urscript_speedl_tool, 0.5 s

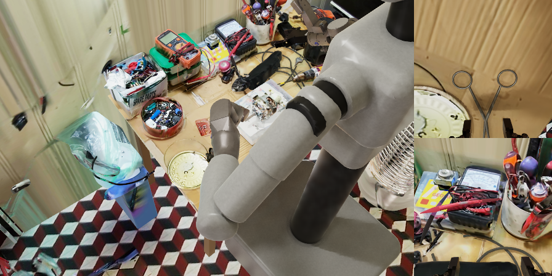R 268 1080 1149, -60 58 55, 67 -1 74, 70. L 47 1191 685, 0 100 1, 88 0 -47, 37. Camera 1239, 0 83 56, 100 -1 0

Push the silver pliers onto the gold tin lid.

speedl(in_tool([0.000, 0.000, 0.000, 0.00, 0.00, 0.00]), a=5) # right
rq_move(0) # right
speedl(in_tool([-0.011, 0.005, 0.020, 0.00, -0.01, -0.20]), a=5) # left
rq_move(125) # left
